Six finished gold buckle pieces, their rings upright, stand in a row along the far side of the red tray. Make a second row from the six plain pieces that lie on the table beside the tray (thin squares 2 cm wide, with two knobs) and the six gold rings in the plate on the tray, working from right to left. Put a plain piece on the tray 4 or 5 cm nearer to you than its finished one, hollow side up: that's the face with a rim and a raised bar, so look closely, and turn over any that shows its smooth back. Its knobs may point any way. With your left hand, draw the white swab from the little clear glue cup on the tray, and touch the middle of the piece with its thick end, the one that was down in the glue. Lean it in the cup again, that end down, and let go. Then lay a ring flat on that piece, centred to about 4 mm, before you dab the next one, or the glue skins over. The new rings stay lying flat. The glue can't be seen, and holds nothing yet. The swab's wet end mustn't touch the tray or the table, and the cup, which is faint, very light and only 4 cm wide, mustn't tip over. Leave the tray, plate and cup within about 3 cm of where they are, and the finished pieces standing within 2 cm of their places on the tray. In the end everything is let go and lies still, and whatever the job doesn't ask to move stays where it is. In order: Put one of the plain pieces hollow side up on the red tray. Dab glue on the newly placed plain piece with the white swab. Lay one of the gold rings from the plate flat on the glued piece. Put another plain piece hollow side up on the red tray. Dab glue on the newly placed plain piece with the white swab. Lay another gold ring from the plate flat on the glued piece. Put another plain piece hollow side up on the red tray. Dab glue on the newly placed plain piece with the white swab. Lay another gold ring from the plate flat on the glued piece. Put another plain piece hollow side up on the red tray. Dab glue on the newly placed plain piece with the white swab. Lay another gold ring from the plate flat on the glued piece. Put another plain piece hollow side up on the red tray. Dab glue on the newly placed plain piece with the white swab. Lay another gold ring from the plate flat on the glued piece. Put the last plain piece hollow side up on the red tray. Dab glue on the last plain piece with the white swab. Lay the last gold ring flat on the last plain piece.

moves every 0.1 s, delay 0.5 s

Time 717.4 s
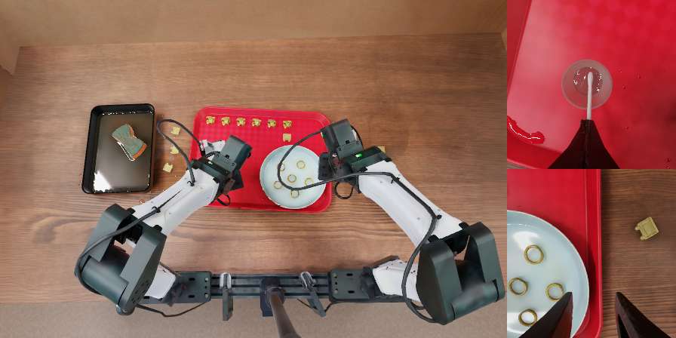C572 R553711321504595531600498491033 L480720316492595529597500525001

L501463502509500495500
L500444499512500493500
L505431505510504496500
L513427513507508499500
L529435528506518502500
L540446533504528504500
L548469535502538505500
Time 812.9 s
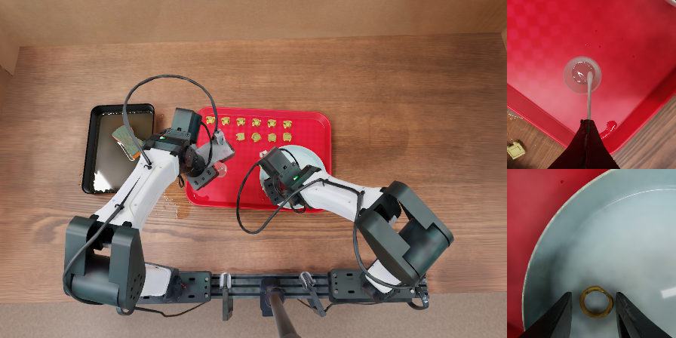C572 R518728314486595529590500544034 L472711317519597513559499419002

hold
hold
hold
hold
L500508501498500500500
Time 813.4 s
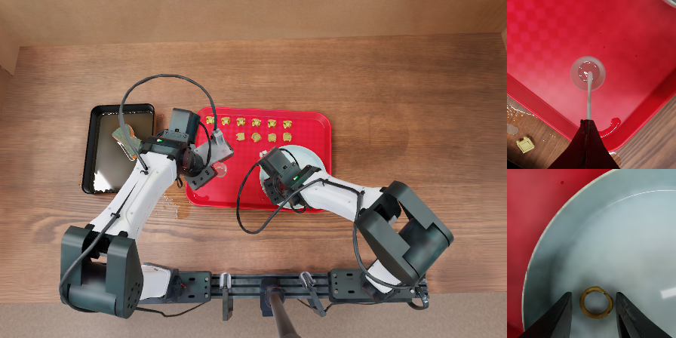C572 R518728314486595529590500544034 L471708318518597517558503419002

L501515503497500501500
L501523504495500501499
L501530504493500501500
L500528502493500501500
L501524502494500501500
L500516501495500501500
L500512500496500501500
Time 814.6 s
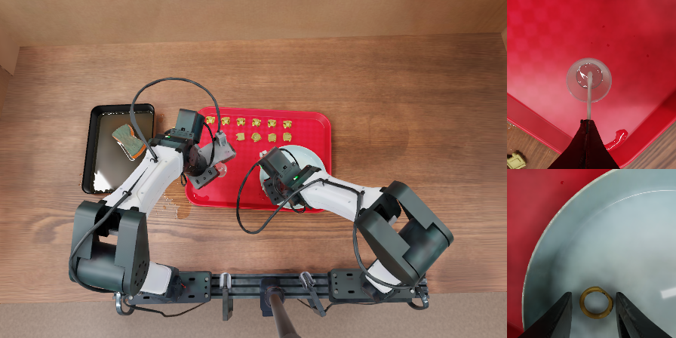C572 R518728314486595529590500544034 L471717319516598511557500418002

L501501503
L501498504
L501498504
L501498504
L501498504
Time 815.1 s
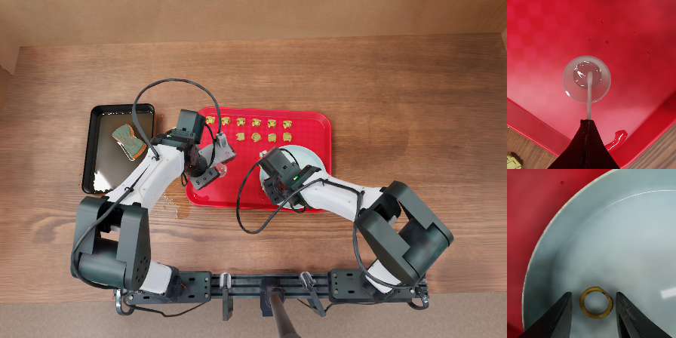C572 R518728314486595529590500544034 L471719318516598509557498418002

L500498503
hold
hold
hold
R499500500500500500478 L500500500501500500535
R499500500500500500478 L500500500500500500534
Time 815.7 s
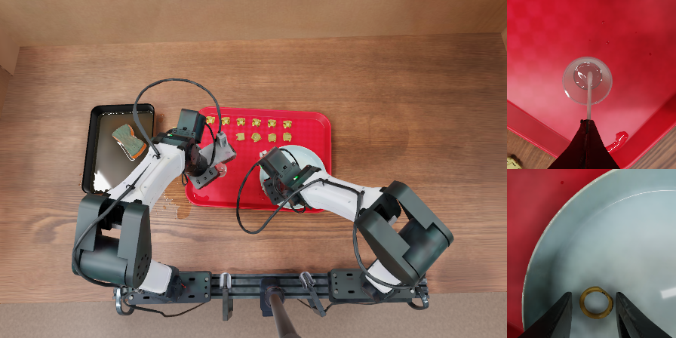C572 R518728314486595529590500544034 L471718319516598509557498418002

R500500500500500500489 L500500499500500500520
R500499500500500500490
R500500500500500500490
hold
R498492502502500502490 L501492501503500499500
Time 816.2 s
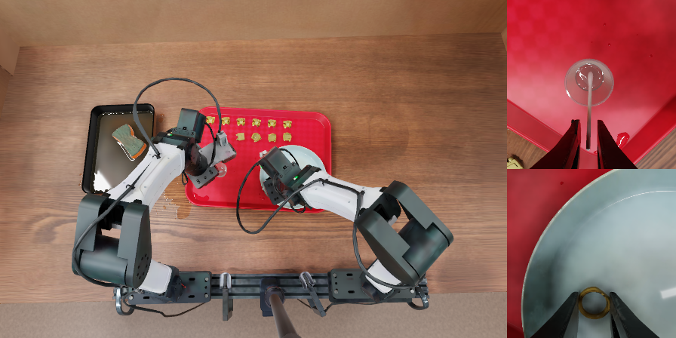C572 R518728314486595529590500544024 L472718320516598510557499418034

R496485503503500504490 L501485503506500498500
R497468503505500505490 L499467503507499497500
R497451503507500507490 L497451503508498496500
R487439516508498505490 L488440515505492495500
R477435531507496502490 L481436529503487493500
R466451548504492501490 L470454544504478493500
R461472556502488499490 L463475551504470494500
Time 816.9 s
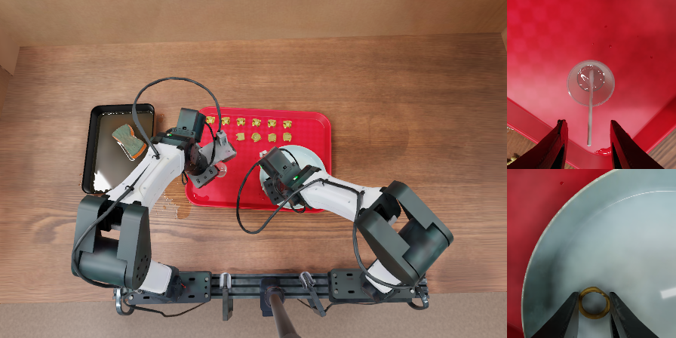C572 R518727314486595529590500544024 L472716320516598512557501418034

R462496558498487497490 L458499550501464494500
R463505556496486497490 L455506551500462495500
R466514551497487499490 L460524545501467496500
R470522544498489500490 L465540539502472498500
R481524528498491500490 L476556523499479499500
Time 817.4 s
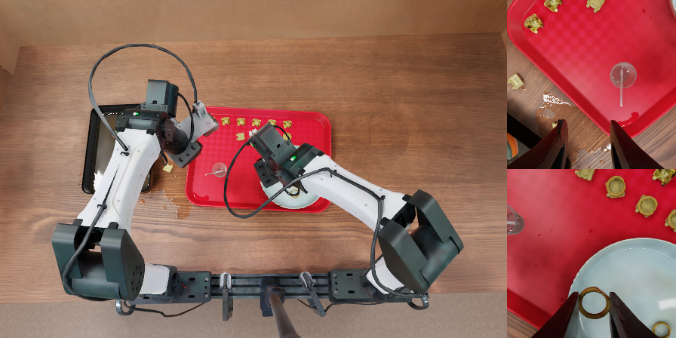C572 R507707327482593533587500549024 L461694332517596522573503431034

R489520517499494500490 L482566510496483500500
R496507509500496501490 L488559498494488500500
R497497508 L490547493494490500500
R498493508 L493527492496493500500
R499493507 L495516492496495499500
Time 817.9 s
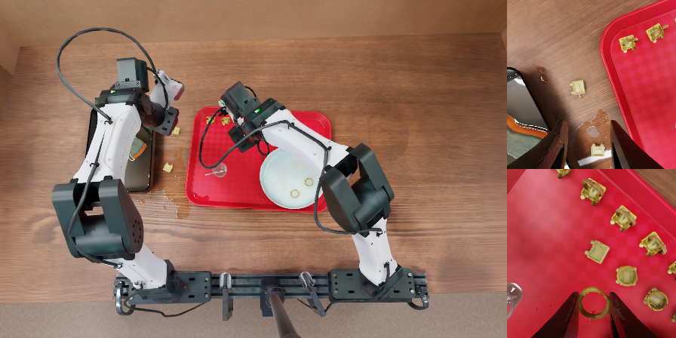C572 R493717346483595525579498561024 L445703353510593535593504464034

R499494506 L497512491496497499500
R500495506 L497511492496497499500
R500496505 L498511492496497499500
R500497503 L498511492497497499500
R499498501 L498510492497498500500
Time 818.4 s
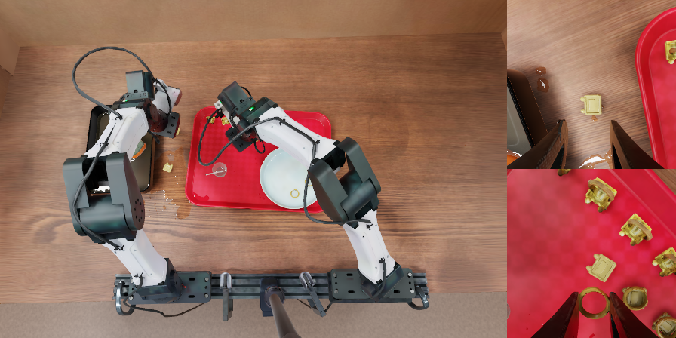C572 R492720347483596523577499564024 L442717355506594534596504472034

L499507495
L499503498
hold
hold
hold
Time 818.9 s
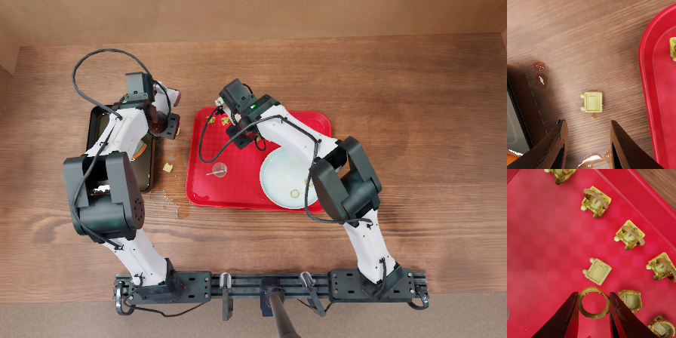C572 R492719349481595524577499563024 L442719353506595532597502474034

hold
hold
R499508502 L501507504500500499500
R498515505501500499490 L503515507500500498500
R498521506 L504523508500499496500
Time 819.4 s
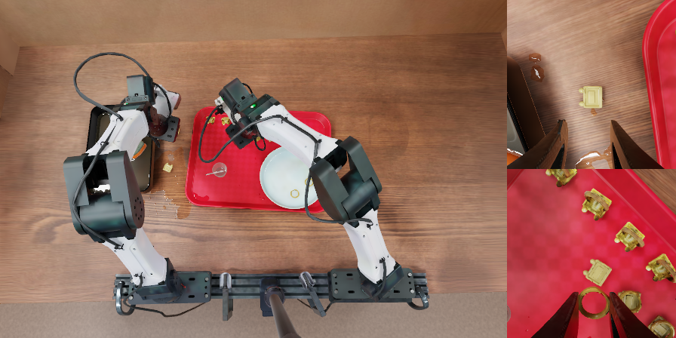C572 R492719349481595524577499563024 L442720353506595531597502475034

R499525506 L505525508500499496500
R499520505501500498490 L506520506499500495500
R500516505 L506516504499500495500
R500509504 L506509504500500496500
R501505503 L505502504501500497500
R501502502 L504500502
R501501503 L504500502
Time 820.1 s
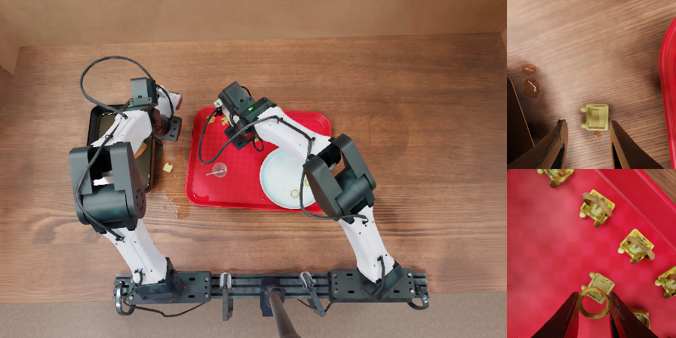C572 R491726350481595525577499564024 L442728356506595532597502476034

R501501502 L504500502
R502501502 L504500502
R502501501 L504500502
L504500502
L503500501
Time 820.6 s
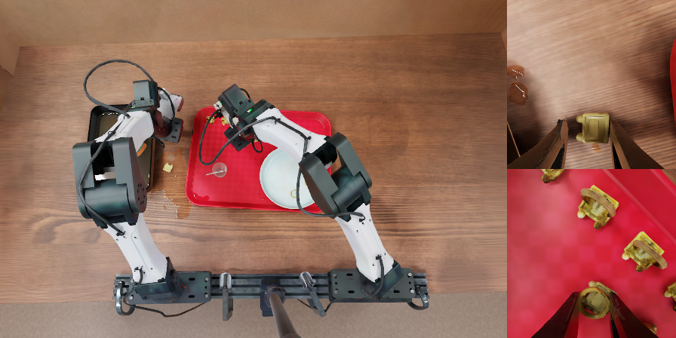C572 R491728351481595525577499564024 L442730356507595532597500477034

L502500501
L502500501
hold
hold
hold
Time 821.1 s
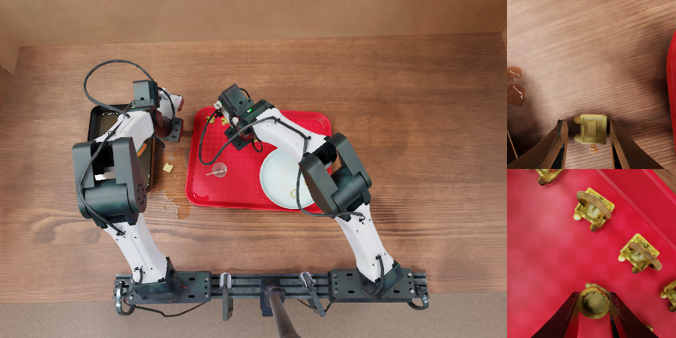C572 R491728352482595526577498564024 L443730356509594532597499477034

R500501499500500500514 L500500501500500500478
R500501499500500500512 L499500501500500500478
R500501499500500500507 L499500500500500500489
L500500500500500500494
L499500499500500500494
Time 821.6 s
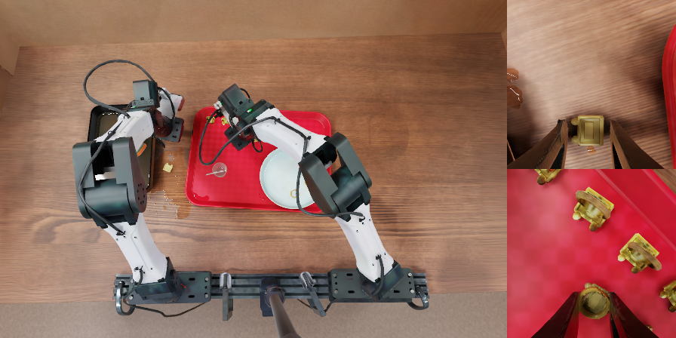C572 R491728352482595526577497564024 L443730357510594532597498476034

R501501498 L500500499500500500494
R500493500501500501500 L500492502502500501504
R499486501502500502500 L499485504504500501500
R501469499503500503500 L500468503506500501500
R502452497504500503500 L501451501508500501500
R516444481503500504500 L518438499507509500500
R527441468503500506500 L533431500508517500500
R539455453503500505500 L550445502508529500500
R544472448502500504500 L560459503508537501500
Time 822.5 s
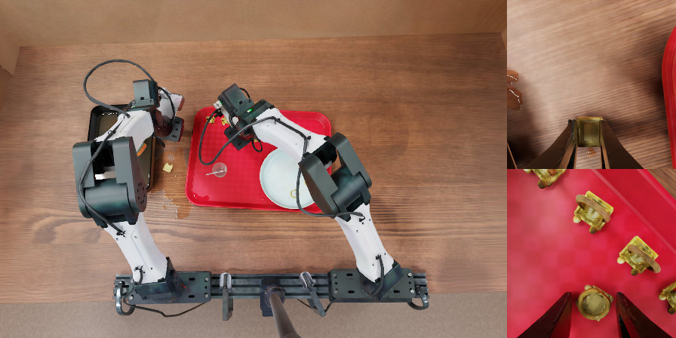C572 R491728352481595526577497564035 L443730357510594532597498476019

R548486442 L563473499507542501500
R549491442 L562480498506544501500
R548491443 L556495498507540501500
R547491444 L551511497507535502500
R543501448 L535521497505524502500
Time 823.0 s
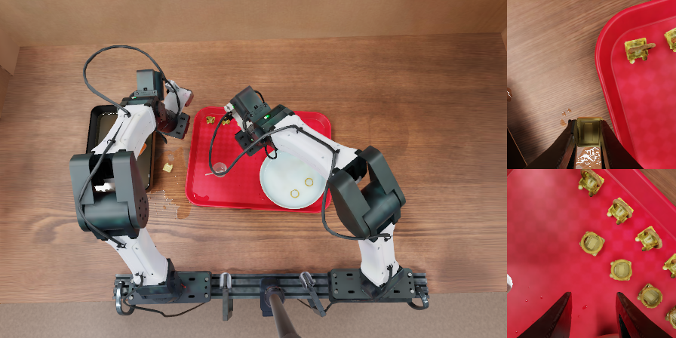C572 R502713339479593529577497563035 L456716353518595527590495457019

R539511452500499502500 L520524496503515502500
R528516464 L507521495501507502500
R519516474 L501518493499504501500
R509508486 L501510494500503501500
R505502491 L501504495500503501500
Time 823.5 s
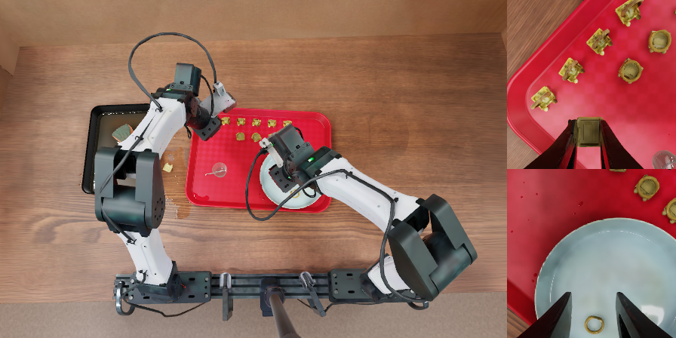C572 R523712315480593529578497563035 L479717353529593521561499421019

R501498495 L501501495
R501497496 L502501495
R501497495 L501501495
R501497495 L501501495
R501498496 L502500496
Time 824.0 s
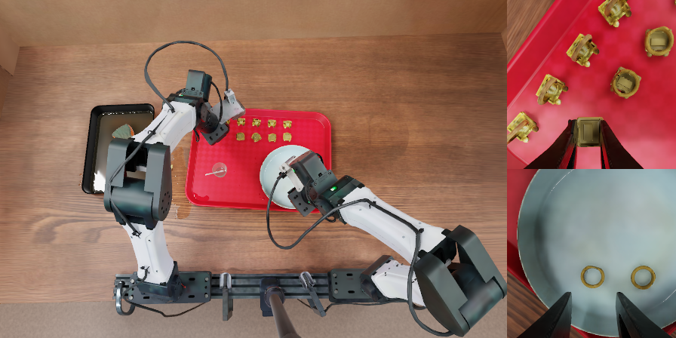C572 R531718306481594528577497563035 L480723353529593520558500418019

R501500498 L501499498
L501498500
L500497500
L500497501
L500497501
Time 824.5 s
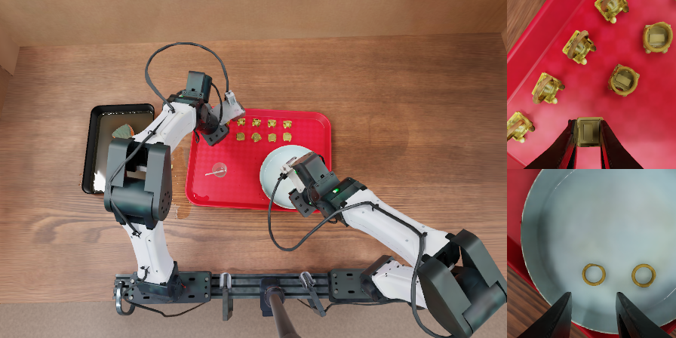C572 R531717306479593529577498563035 L480724352529594519556499417019

L500496501
L500496501
L500496501
L500497501
L500497501
L500497501
L499496502
L499497501
L500497501
L500497501
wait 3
L499506501
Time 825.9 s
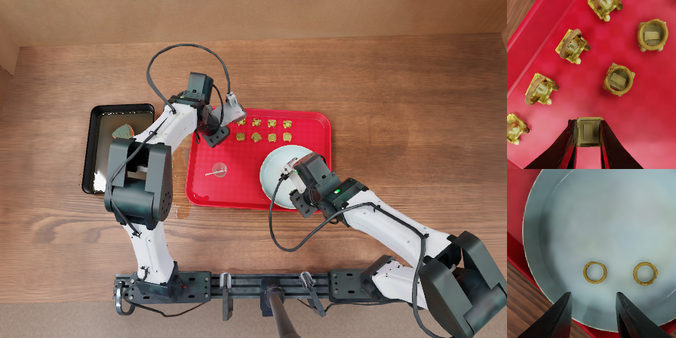C572 R531718305478593528577499564035 L480724351529594519555500417019

L499513501499500501500
L499517500
L499522497496500501500
L499523495495500501500
L499522495495500501500
L499521494495500501500
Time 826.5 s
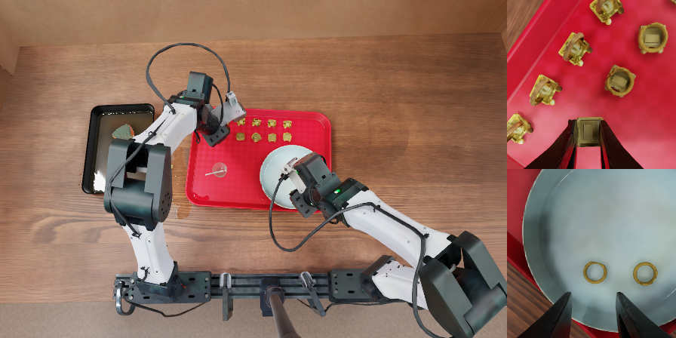C572 R531718305478593528577499564035 L481723352529593521555501417019

L498521494494500501500
L499521494494500501500
L498520494494500501500
L499515496496500501500
L499506498
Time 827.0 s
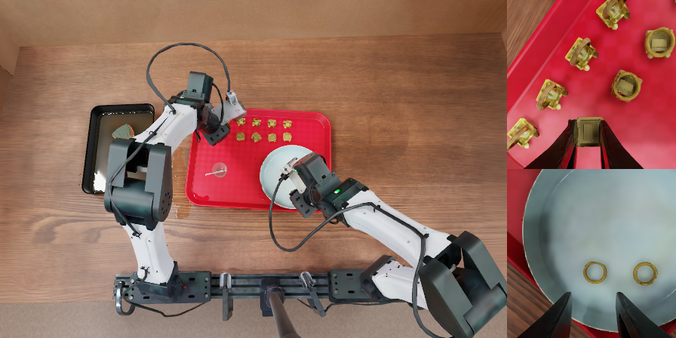C572 R531718305478593528577499564035 L481724353529593523556503417019

hold
hold
hold
L500501500500500500517
L500501500500500500517
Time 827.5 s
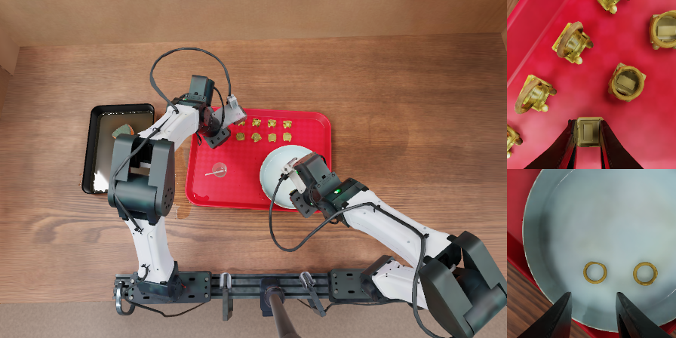C572 R531718305478593528577499564035 L480729352529594518556499417019

L500501500500500500510
hold
hold
hold
L500492502502500500500
L501483505504500499500
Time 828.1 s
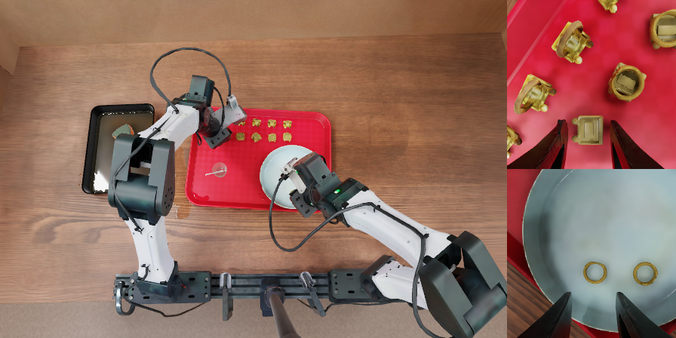C572 R531718305478593528577499564035 L480729352529594518556499417034

L500465502506500498500
L500447499507500498500
L498424494506500497500
L496411491505499496500
L491415481506499496500
L488424470507499496500
L480450453506498497500
L476478439504498499500
L478511441504499502500
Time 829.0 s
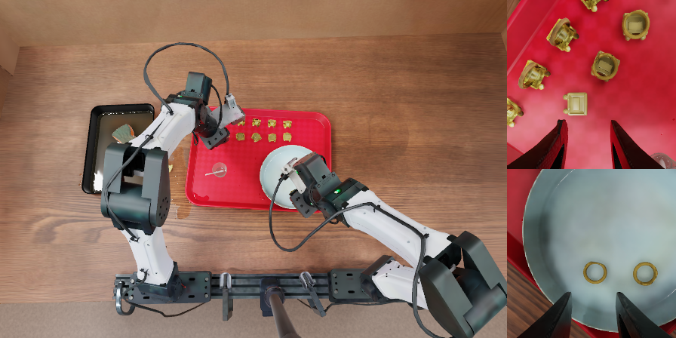C572 R531718305478593528577499564035 L479716345528595513556495417034

L482529452508500504500
L486530469508500505500
L488523478506499505500
L493507493505500503500
L496498498505500502500
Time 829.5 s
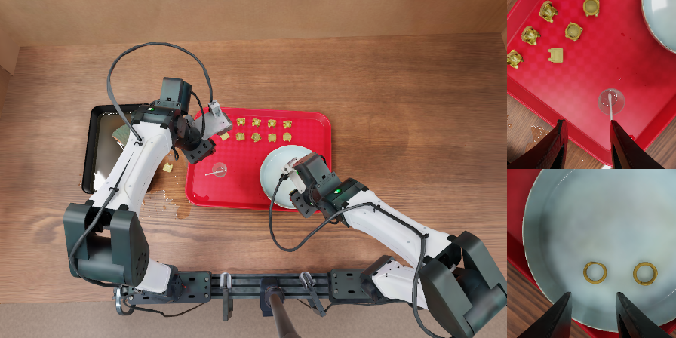C572 R531718305478593528577499564035 L472701326528594518558498418034

L498492502505500501500
L499492502504500500500
L499492502504500500500
L499492502504500500500
L499493501503500500500
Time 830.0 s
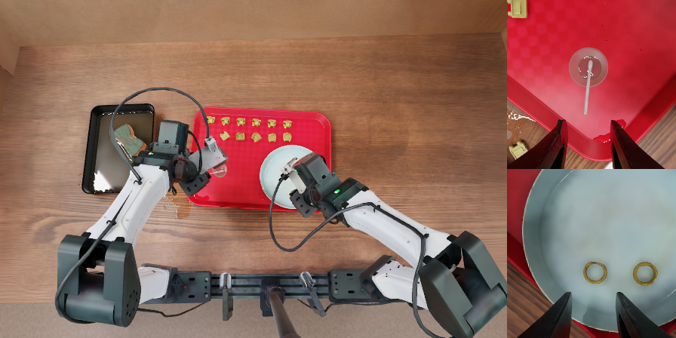C572 R531718305478593528577499564035 L469712316523595522558505418034

L499496501
hold
hold
hold
L502507501499501499500
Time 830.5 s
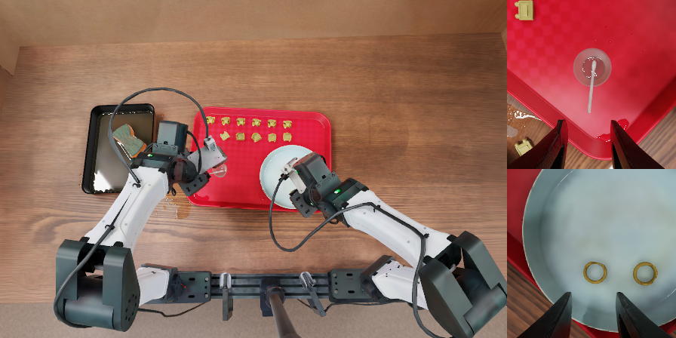C572 R531718305478593528577499564035 L468711317523594525558508419034

L504513503498502499500
L506522503496503498500
L508530502492504498500
L508529499492504497500
L508523499493504497500
L506513499496503497500
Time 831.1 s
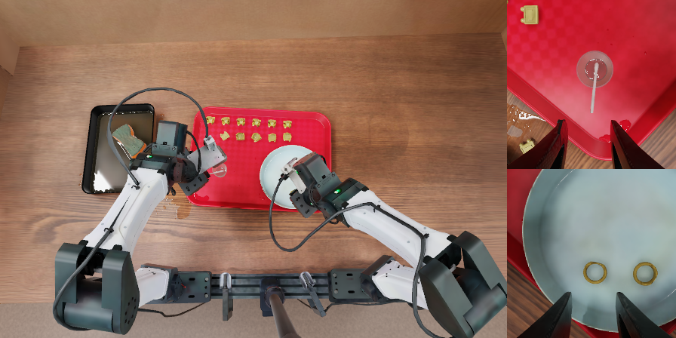C572 R531718305478593528577499564035 L468711318523593527557510418034

L505509498496502497500
L505506499497502497500
L505505499497501497500
L504505499498501498500
L504504500498501498500
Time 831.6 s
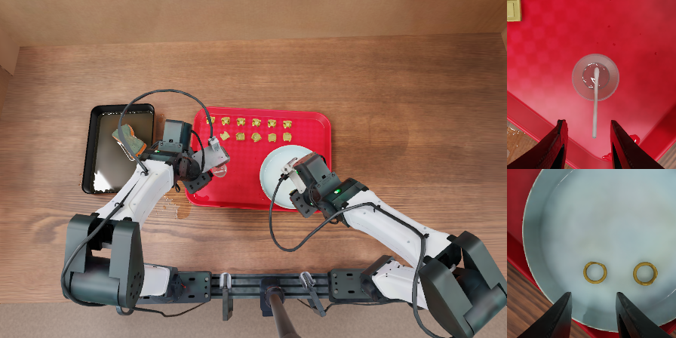C572 R531718305478593528577499564035 L469719319524595521554504416034

L503504500
L503502501
L502499502
L501498502
L500498503
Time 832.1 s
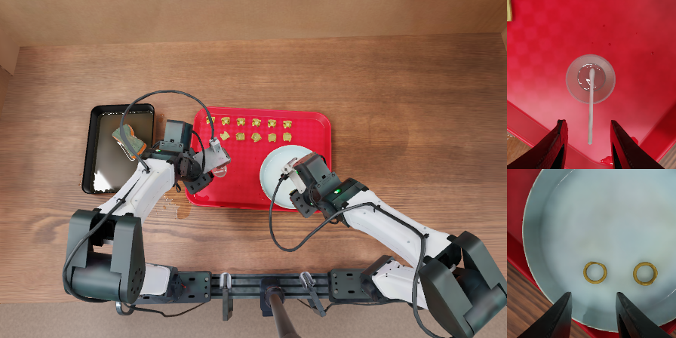C572 R531718305478593528577499564035 L470720319526595519553503415034

L500498503
L500498503
L500498502
L500498502
L500498502
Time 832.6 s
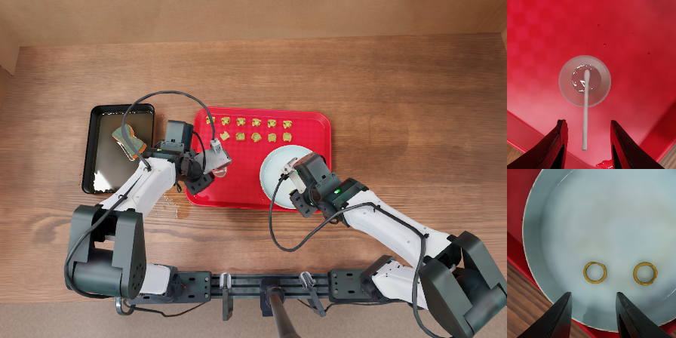C572 R531718305478593528577499564035 L471721318527595518553501415034

L500499502
hold
hold
hold
L500500501500500500466
L500500501500500500466
L500500500500500500488
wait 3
L500493502503500499499
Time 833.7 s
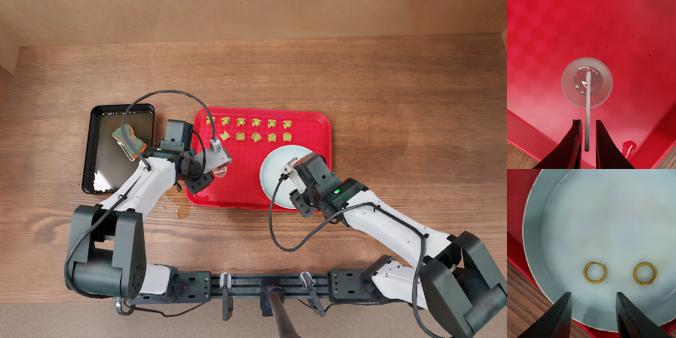C572 R531718305478593528577499564035 L471720319527595518553501415002

L501486504505500499499
L501469501509500498499
L500452499513500497499
L500441503510500497499
L501441507504500497499
L502452531497500496499
L502461549493500495499
L502494558493500497499
L502521555496501500499
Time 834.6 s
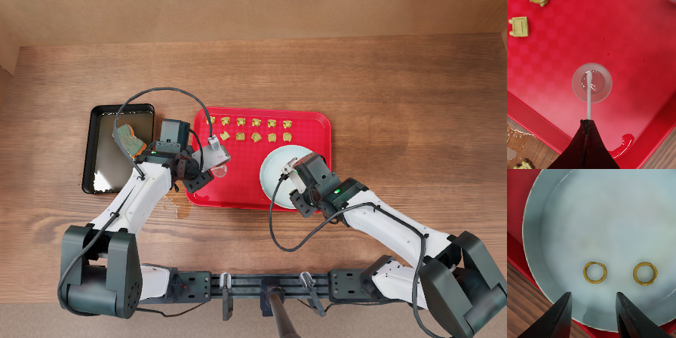C572 R531718305478593528577499564035 L471709319528592526553507415002

L501542537497501501499
L500550526499501502499
L498541513
L497534503498500502499
L496523495497500502499
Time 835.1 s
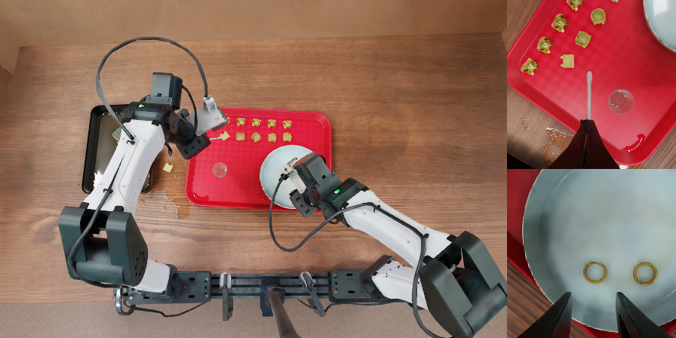C572 R531718305478593528577499564035 L472699338531593519553500415002

L495516491496500502499
L495512490496500502499
L495511491496499502499
L495511491496499502499
L495511491496499502499
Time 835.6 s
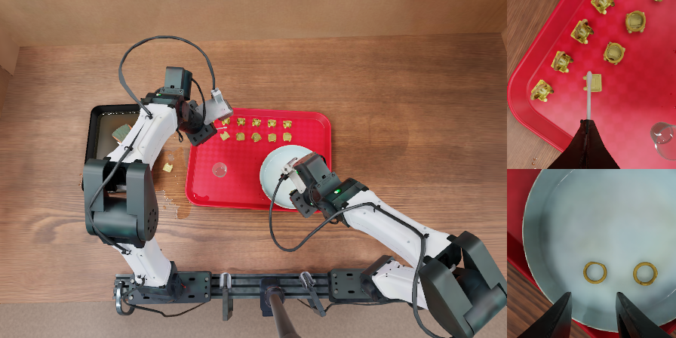C572 R531718305478593528577499564035 L473712348531593522552503415002

L496509492497499502499
L497506495
L498503497
hold
hold
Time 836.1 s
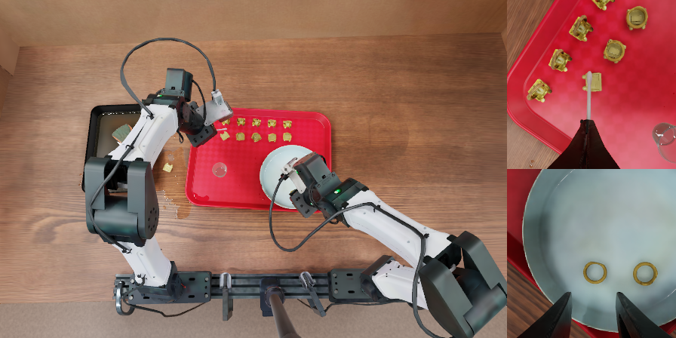C572 R531718305478593528577499564035 L473714347530593521552502415002

hold
hold
hold
hold
hold
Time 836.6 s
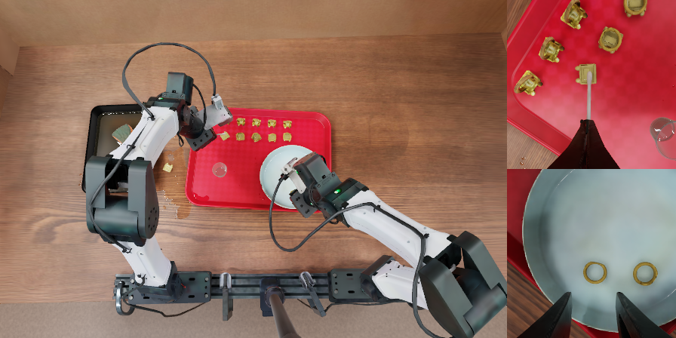C572 R531718305478593528577499564035 L472716345529594519552501415002

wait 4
L500504501499500500499
L499510502
L499514502498500501499
L499516501497500501499
L499515500497500501499
L499512501
L499508501
L499506500
L499505499
L500505499
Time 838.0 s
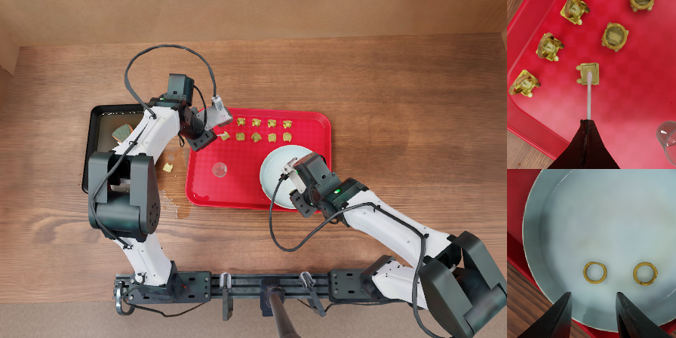C572 R531718305478593528577499564035 L471719346528594518553500415002

L500504499
L500504499
L500504499
L500504499
L500504499
R498508502499500499500 L500496501501501501499
R496516504 L500489502503501500499
R495525504497500498500 L501472505507500499499
R497531502494500497500 L501455507511500498499
R499528499494500497500 L501439501510500498499
R499523498495500497500 L500426493508500498499
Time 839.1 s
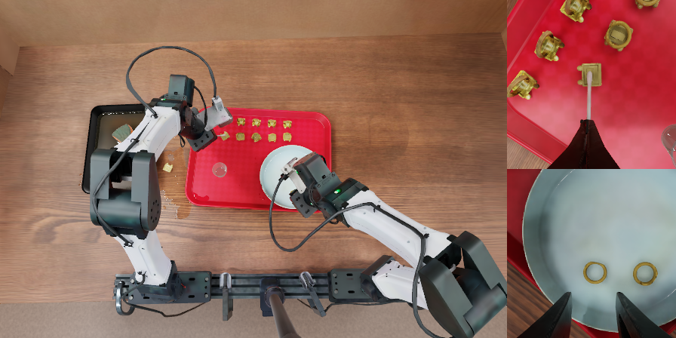C572 R531717306478593529577499564035 L471720347528594518553500415002

R500515498497500498500 L501425480503499499499
R500511497497500498500 L502426472500498500499
R501507497 L502449460500497504499
R501506497 L502471454502496507499
R500506497 L503502453503496509499
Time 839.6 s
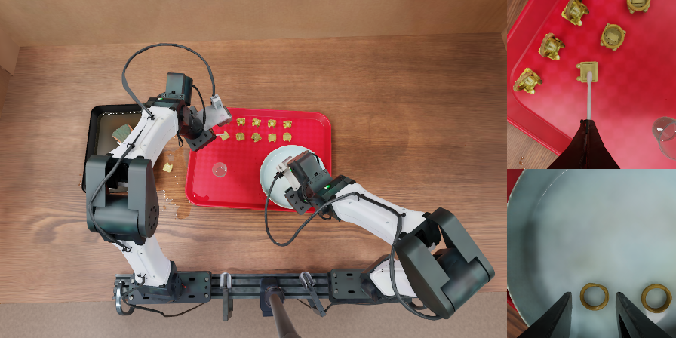C572 R529725309479594527577499564035 L471713343528595516553499415002

R500506497 L502523458502496509499
R500505498 L499523473503496507499
R500502499 L498515482503496505499
L500499494505497502499
L502490499506498501499
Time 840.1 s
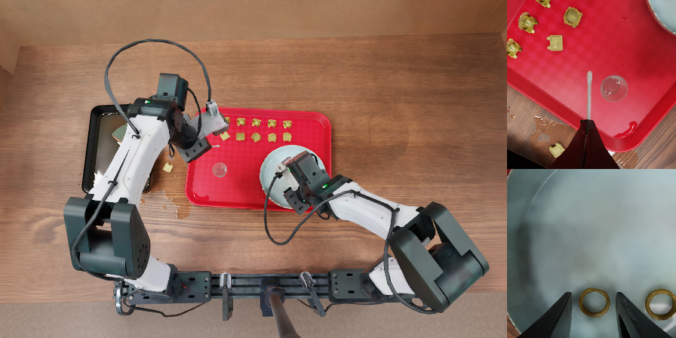C572 R529727309480594526577499564035 L471701325522597511555497416002

L503486502506499500499
L504485502506500499499
L504486502506500499499
L504486502505500499499
L503488502504500499499
